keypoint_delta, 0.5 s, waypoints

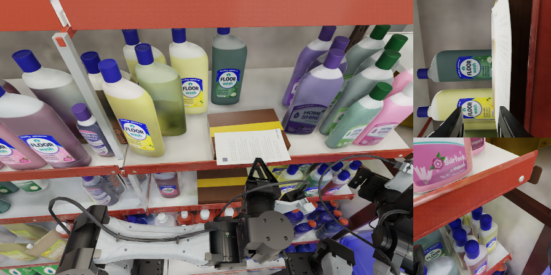R 483 496 267, 47 33 82, 87 0 -50, 97. L 130 429 255, 11 0 99, 0 100 0, 29. Camera 821, 1 78 62, 100 -2 0

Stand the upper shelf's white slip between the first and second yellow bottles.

R500500500498500502505500496 L497517501497504499496495499
